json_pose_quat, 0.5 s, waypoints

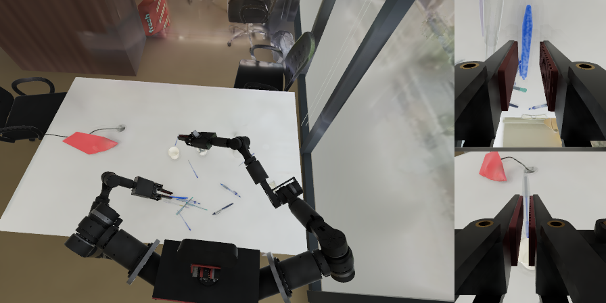R 590 264 239, 28 85 -45, 91 -39 -16, 5. L 321 310 28, 7 -68 -73, 99 11 -1, 19. Camera -91 -42 1367, 48 3 -88, 10 -99 2
{"right": {"position": [0.590, 0.264, 0.239], "rotation": [0.345, -0.733, -0.432, -0.397], "gripper": 0.005}, "left": {"position": [0.321, 0.310, 0.028], "rotation": [0.274, 0.619, 0.693, -0.250], "gripper": 0.019}}

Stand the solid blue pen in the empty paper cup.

{"right": {"gripper": 0.000}, "left": {"position": [0.321, 0.310, 0.020], "rotation": [0.273, 0.621, 0.691, -0.249], "gripper": 0.021}}
